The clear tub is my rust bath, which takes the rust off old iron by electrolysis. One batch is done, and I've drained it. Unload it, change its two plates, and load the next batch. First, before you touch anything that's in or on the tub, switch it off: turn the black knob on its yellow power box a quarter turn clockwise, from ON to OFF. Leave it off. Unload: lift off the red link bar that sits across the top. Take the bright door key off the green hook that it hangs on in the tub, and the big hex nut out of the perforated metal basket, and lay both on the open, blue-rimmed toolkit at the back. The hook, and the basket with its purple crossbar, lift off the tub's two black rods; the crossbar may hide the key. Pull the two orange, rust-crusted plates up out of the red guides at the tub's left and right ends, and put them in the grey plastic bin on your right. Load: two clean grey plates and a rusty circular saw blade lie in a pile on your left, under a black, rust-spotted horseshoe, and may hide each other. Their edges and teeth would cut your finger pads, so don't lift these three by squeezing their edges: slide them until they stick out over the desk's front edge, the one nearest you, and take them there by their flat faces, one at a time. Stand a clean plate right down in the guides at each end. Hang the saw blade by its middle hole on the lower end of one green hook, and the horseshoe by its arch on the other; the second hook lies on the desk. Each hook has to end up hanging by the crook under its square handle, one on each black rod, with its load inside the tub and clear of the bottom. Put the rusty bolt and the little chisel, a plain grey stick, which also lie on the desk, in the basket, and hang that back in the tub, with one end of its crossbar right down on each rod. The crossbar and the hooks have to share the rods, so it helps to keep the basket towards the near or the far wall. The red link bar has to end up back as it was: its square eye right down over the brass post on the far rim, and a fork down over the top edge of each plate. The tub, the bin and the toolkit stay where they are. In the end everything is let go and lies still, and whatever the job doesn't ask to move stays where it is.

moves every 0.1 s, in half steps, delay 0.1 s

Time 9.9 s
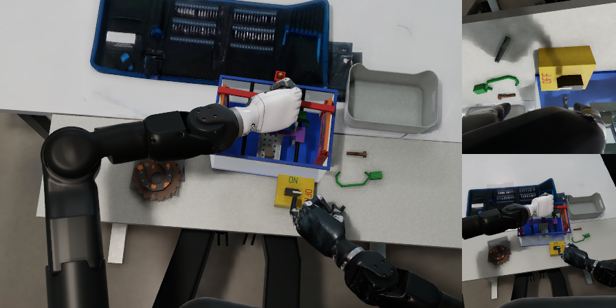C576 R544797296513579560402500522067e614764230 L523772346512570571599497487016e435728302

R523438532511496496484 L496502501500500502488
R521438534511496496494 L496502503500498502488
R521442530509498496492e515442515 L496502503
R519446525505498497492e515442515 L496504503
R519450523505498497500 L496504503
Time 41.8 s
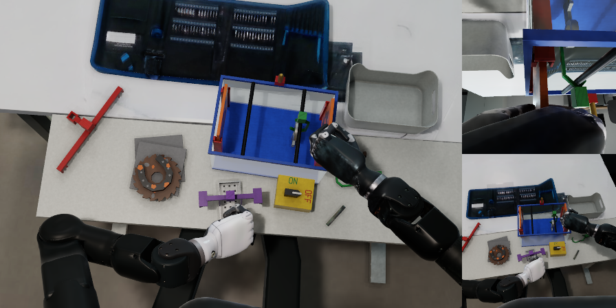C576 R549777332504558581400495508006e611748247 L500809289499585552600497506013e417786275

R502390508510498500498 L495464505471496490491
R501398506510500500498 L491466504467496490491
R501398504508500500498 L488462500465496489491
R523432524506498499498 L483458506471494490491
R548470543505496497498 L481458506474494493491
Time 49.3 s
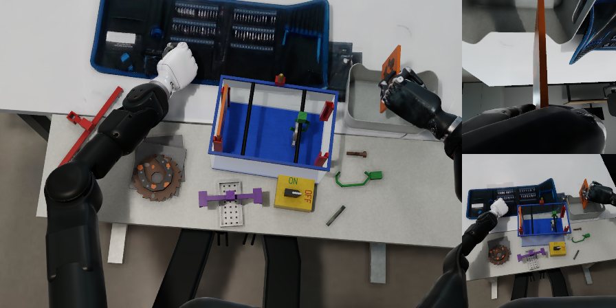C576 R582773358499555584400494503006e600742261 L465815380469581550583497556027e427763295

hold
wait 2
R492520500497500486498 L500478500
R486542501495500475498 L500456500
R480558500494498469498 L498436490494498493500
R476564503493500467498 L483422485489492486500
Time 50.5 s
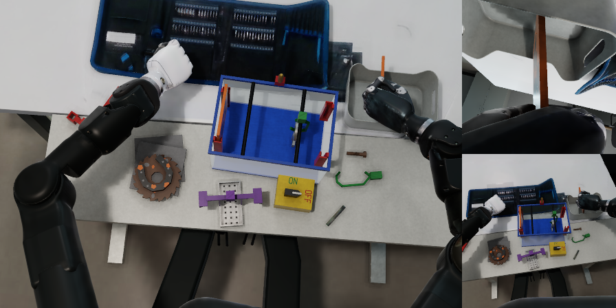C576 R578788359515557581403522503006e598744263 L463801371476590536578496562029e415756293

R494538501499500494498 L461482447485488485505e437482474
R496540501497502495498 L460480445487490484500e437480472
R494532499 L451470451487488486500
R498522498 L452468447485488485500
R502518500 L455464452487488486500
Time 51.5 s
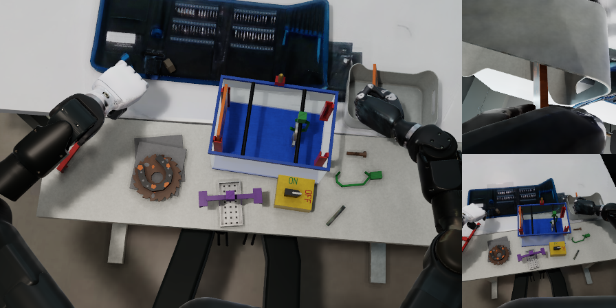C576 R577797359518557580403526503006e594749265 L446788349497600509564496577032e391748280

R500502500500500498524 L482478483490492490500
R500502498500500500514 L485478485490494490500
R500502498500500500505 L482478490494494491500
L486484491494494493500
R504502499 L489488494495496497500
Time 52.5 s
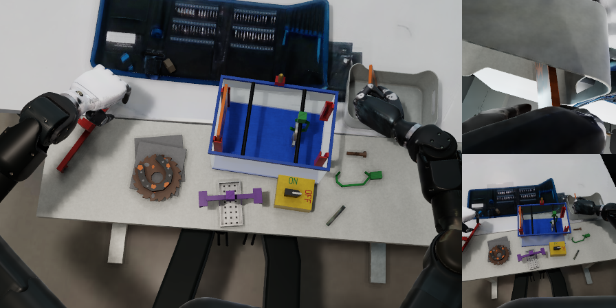C576 R577797359518556581403526503019e594749265 L441783343513599494555498584032e386745276

L496498499
hold
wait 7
R494484489
R487468478
R493436475
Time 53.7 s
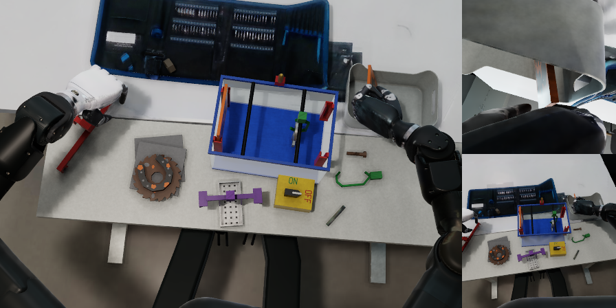C576 R575796358518556581404526503019e596748263 L440783343514599492554499584032e385745275

R504410479
R477400486505502503500
R447406489509504506500
R426438487507500507500
R422464487503498505500
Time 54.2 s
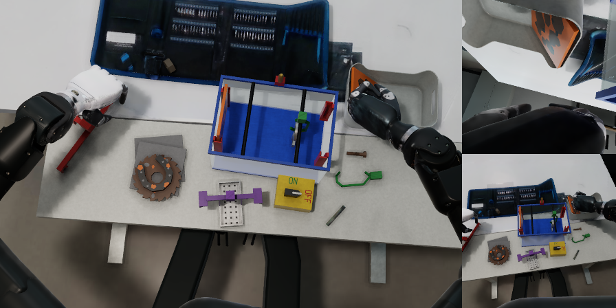C576 R568779353519555581403524507019e604738258 L440783343514599492554499584032e385745275

R424476489503500505500
R447482492
R441486492e487488515
R433484493501500504500e482488520
R417476493503500505500
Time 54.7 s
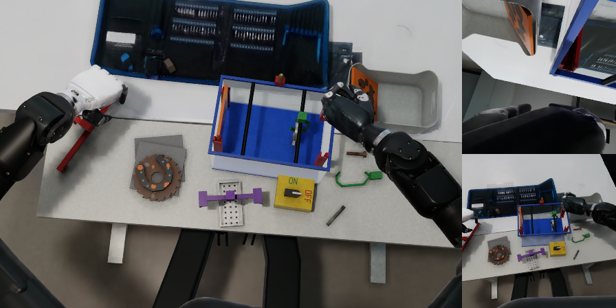C576 R555775351520555581403521509020e603737260 L440783343514599492554499584032e385745275

R440482494503498505500
R439488492503496505500
R433486493
R416484489503498505500
R435486491503496505500
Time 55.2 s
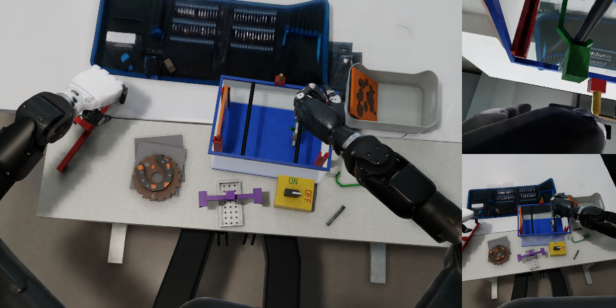C576 R541773349520553582402519511020e598737264 L440783343514599492554499584032e385745275

R437490491501498506500
R433490491501502506500
R414486487502498508500
R435490491501496506500
R437492491501496506500
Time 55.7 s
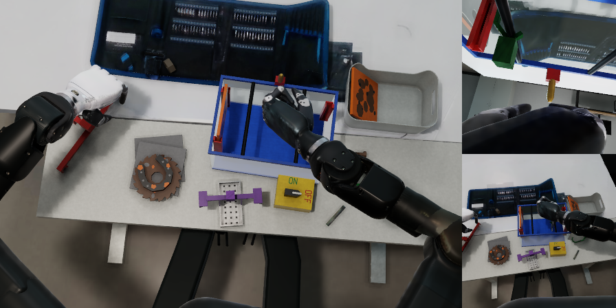C576 R525771347518553583402515512020e591740269 L440783343514599492554499584032e385745275

R431494490502500508500
R413494485502498510500
R434496487501496506500
R442500487501498506500
R445500491502500508500
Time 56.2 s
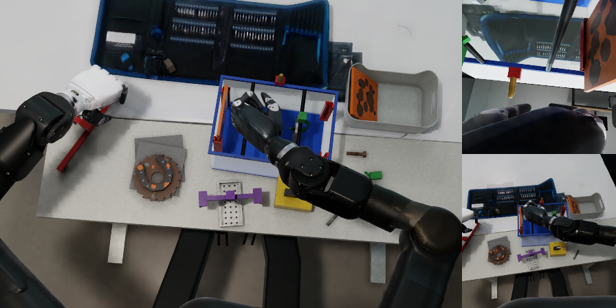C576 R512771345517553583401510513020e582743274 L440783343514599492554499584032e385745275

R438502488500498508500
R447504490499500506500
R460504492
R468506492501500506500
R474506495502500508500
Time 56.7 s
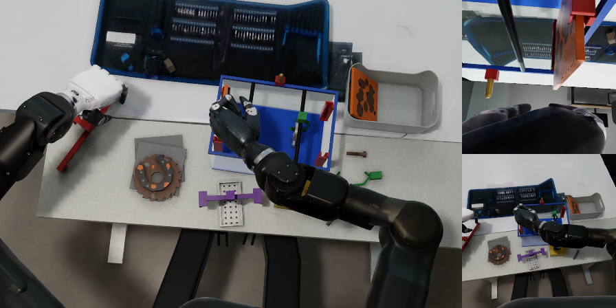C576 R501771343515553583401506514020e575746276 L440783343514599492554499584032e385745275

R481510496499500506500
R483508497
R483506497499502504500
R483506497499500506500
R485506497
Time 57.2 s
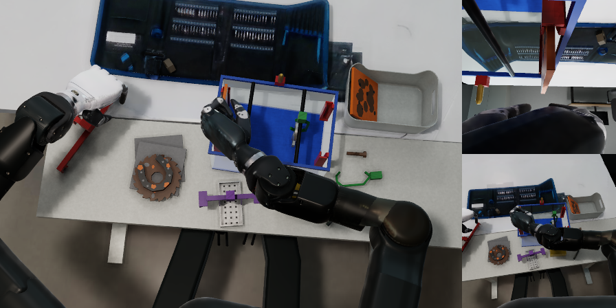C576 R497773342513554583401502515020e571749277 L440783343514599492554499584032e385745275

R492504500
R494500499
hold
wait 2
R498510500500502502500
R500520500
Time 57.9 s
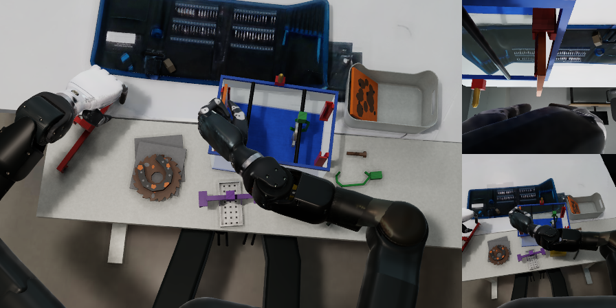C576 R495774342513554583401501515020e570750277 L440783343514599492554499584033e385745275

R502526498
R502522498
R500518498
R498518498
R500518500
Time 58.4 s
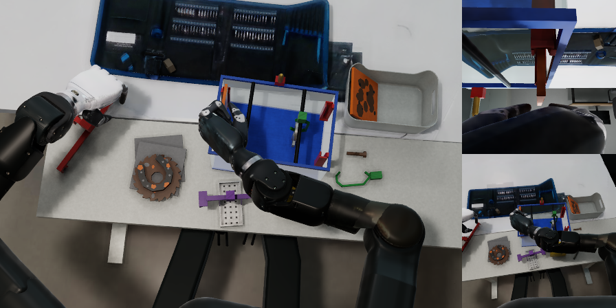C576 R496778342513554583401500516020e570753276 L440783343514599492554499584033e385745275

R500520500
R500516500
R500510498500500500477
R498504498500500500477
hold
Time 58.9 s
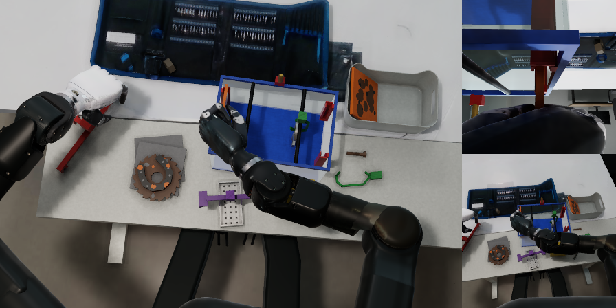C576 R496780342513554583401500516006e569755275 L440783343514599492554499584033e385745275

hold
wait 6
R500478500
R500454498
R502432502
R501410504
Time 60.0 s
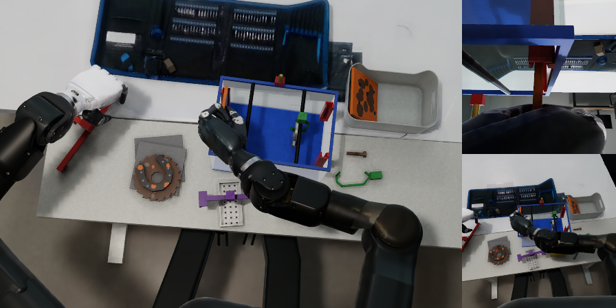C576 R496779342514556581401501516006e569753276 L440783343514599492554499584033e385745275

R501402506507500503498
R501404506506500501498
R501406504
R501406504
R529412510
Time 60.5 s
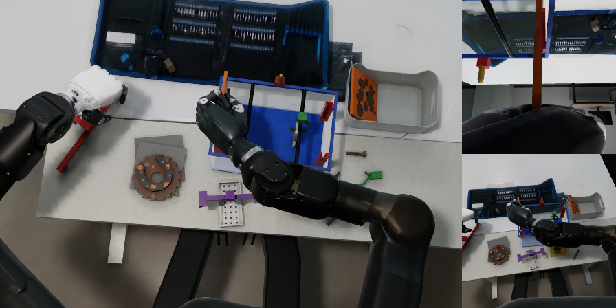C576 R495760342514556582401500517006e571741278 L440783343514599492554499584033e385745275

R555416519505498497498
R579436525505500495498
R585452525505502497498
R584466523504502497498
R559476517
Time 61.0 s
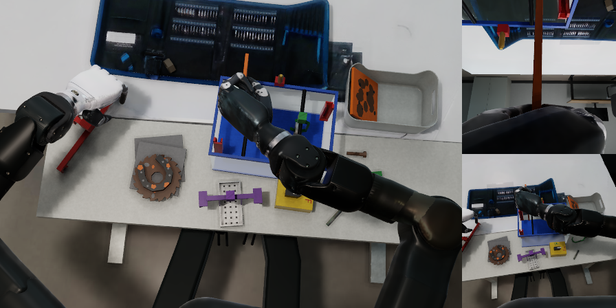C576 R507748345512555583401502514006e581731276 L440783343514599492554499584033e385745275

R560480516
R567484517502500498498
R582484520e547468472
R565488517e534468479
R564488515
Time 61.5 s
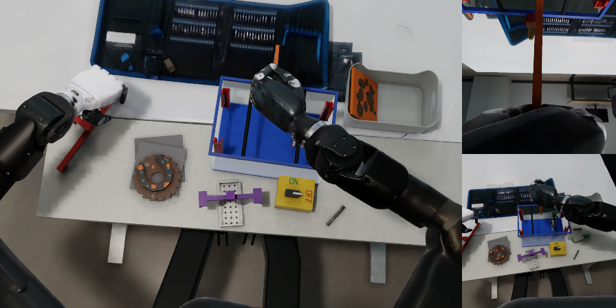C576 R521747348513555583401503513006e590728271 L440783343514599492554499584033e385745275

R566486515
R584492520
R564496515
R562504512
R566508511502500498498e526486478
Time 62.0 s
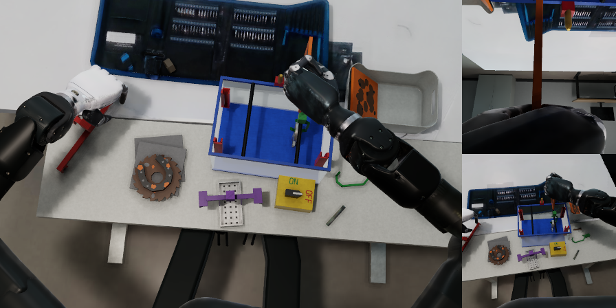C576 R535745352513554583401502514006e597725266 L440783343514599492554499584033e385745275

R583512516e529486474
R566502513
R560498512
R566508513
R579518514
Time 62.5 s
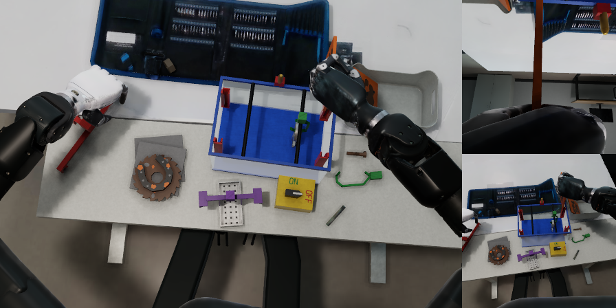C576 R547749354512554583401504512005e601725262 L440783343514599492554499584033e385745275

R561512510
R557514509500502500498
R561518510
R576524513
R555516507
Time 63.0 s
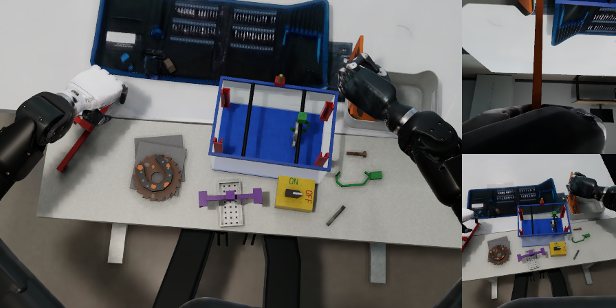C576 R561754357511554583401503511005e604727259 L440783343514599492554499584033e385745275

R553520508500502502498
R559526508
R572532512
R548524506500502502498
R536524505
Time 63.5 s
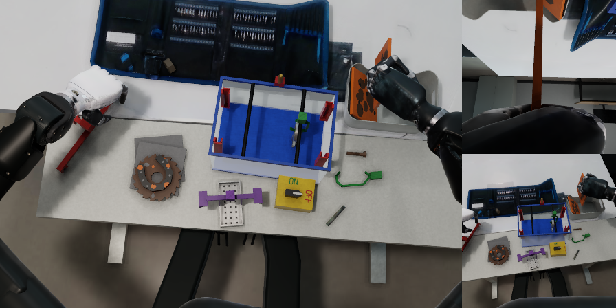C576 R576761359512554583401503512005e605731258 L440783343514599492554499584033e385745275

R534526505
R536526505500502502498
R531522504
R523518503
R515508503
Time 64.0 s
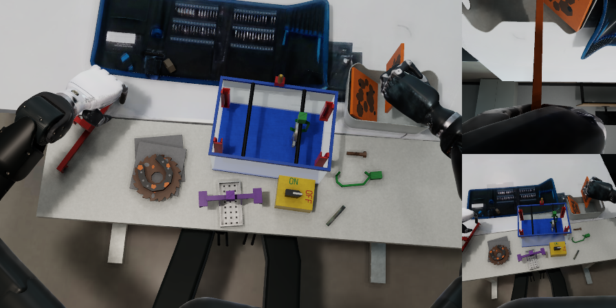C576 R583768359511555583401501512005e604736259 L440783343514599492554499584033e385745275

R509504502502500502498
R509506502
R511508502
R511508502
R511506502500498502498
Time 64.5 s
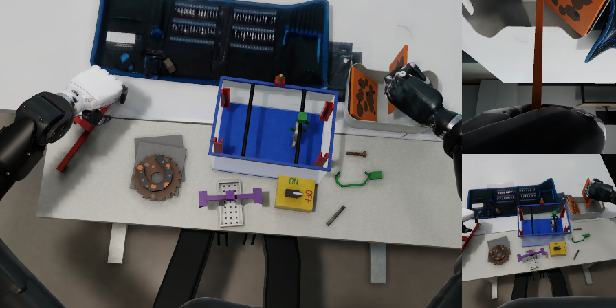C576 R586771360511555583401501512005e602738260 L440783343514599492554499584033e385745275

R511506502
R506502501
hold
R502496500
R502496502
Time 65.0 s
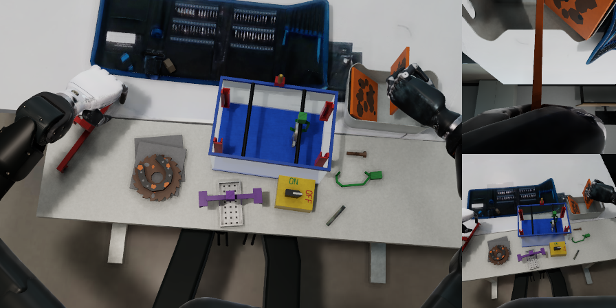C576 R587773360510555583401500512005e601739261 L440783343514599492554499584033e385745275

R502496502
R500496500
R502494500
R502494500
R502494500
R502494500
R504494501
R504494501
R502494500
R502494500
R504494499
R504494501
R502494502
R502494500
R502494500
R502494500
R502494500
R504494499
R504494501
R504496501
R502494502
R494514501500502488498
R486534501497502474498
R476550501494500469498
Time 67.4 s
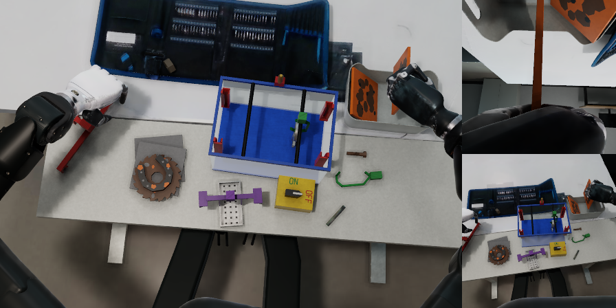C576 R587775360515555582401507514005e601740261 L440783343514599492554499584033e385745275

R474554503494502471498
R478532502498500482498
R480526502500498490498
R490532502500500492498
R492532502500500492498
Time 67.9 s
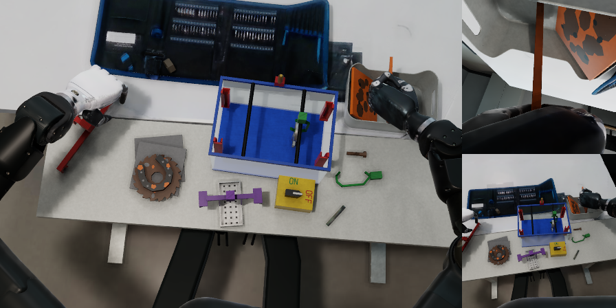C576 R583787360526554580404526514005e599741263 L440783343514599492554499584033e385745275

R492532502
R496522503501500496498
R498518502
R498514502
R500512502500500498498
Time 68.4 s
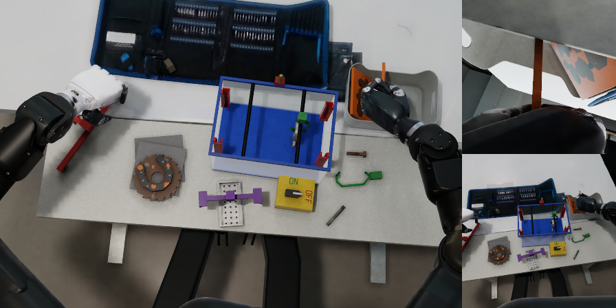C576 R581794360528553580405530513005e596745264 L440783343514599492554499584033e385745275

R500506502
R498506502
R500508502
R502508500
hold
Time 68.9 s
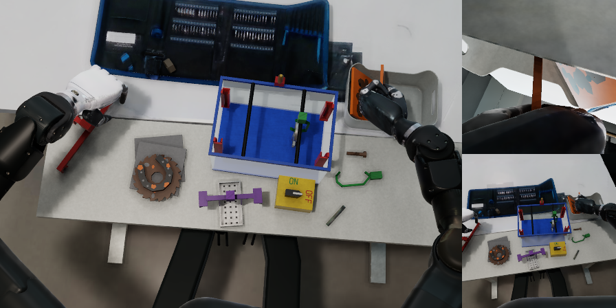C576 R581797361528554580406531513005e595747265 L440783343514599492554499584033e385745275

hold
R502496502502500498524
R502496502502500498524
R500494502502500500514
R502496502500500500505
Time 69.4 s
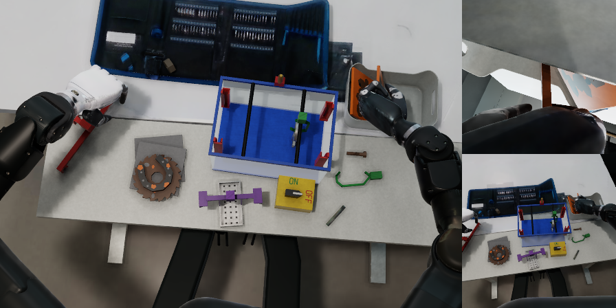C576 R581797361528553580406531513018e595747265 L440783343514599492554499584033e385745275

R504496501
R502496502
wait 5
R494484491
R486470480
R487440476
R498418478
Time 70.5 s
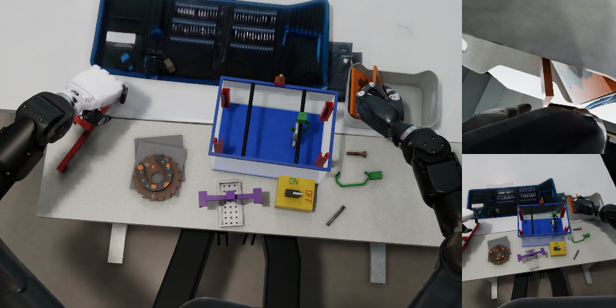C576 R578795358528553580406531513019e598744263 L440783343514599492554499584033e385745275

R480412484499506506507
R460418486495510513507
R437444482493506516507
R429466482495502513506
R430482480495502513505
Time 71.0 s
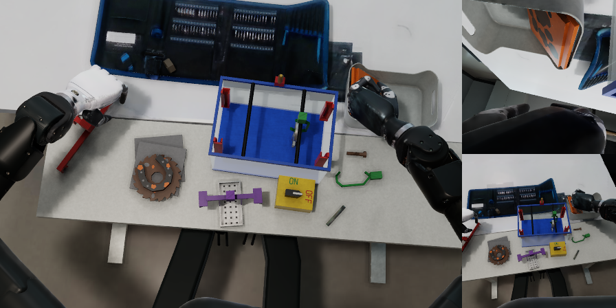C576 R569779354528559575404523518024e603734260 L440783343514599492554499584033e385745275

R433484473495500513506
R432478467497498515505
R436478466497498513500
R444482467497498513500e502488500
R456484472498496513500
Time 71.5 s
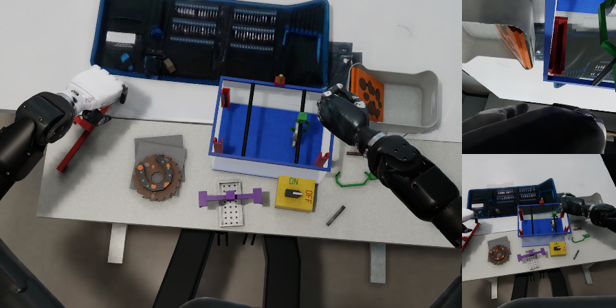C576 R553775347521566572402512517027e603733260 L440783343514599492554499584033e385745275

R467486478500496510500
R476490482498500509500
R478494484497500507500
R486494491
R488496492501500504500
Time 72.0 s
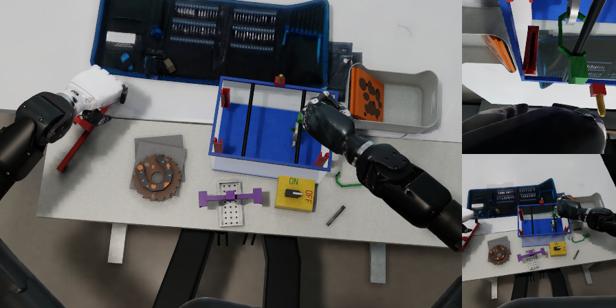C576 R546773342515568572401506515027e604732260 L440783343514599492554499584033e385745275

R488498492501500506500
R486502491499498506500
R485504489497500505500
R486502491497500505500
R488500492499498506500
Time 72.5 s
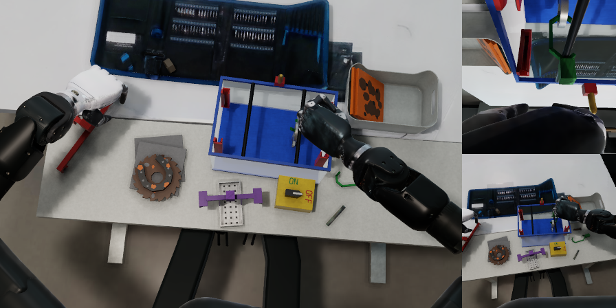C576 R543773341513569571401503515027e604733259 L440783343514599492554499584033e385745275

R493500495
R495502495
R497500496
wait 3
R480500490500498502500
R466502483499494504500
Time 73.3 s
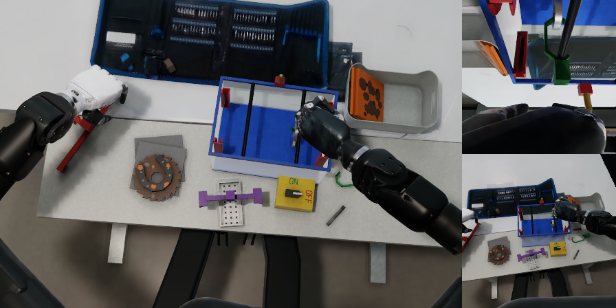C576 R542773340511569572401501514027e604734259 L440783343514599492554499584033e385745275

R471502486498494502500
R484514493
R491524496
R491528496500498500500
R493526495
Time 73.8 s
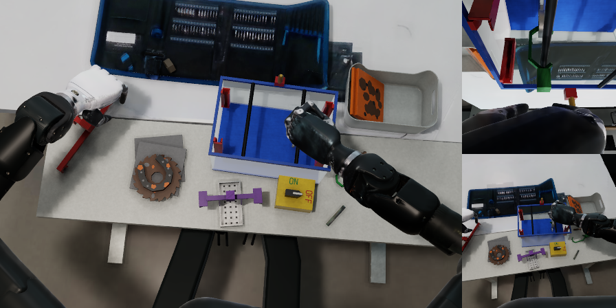C576 R537775337507569572401499512027e603736260 L440783343514599492554499584034e385745275

R497522496
R498518498
R500518500
R500518500
R500516500
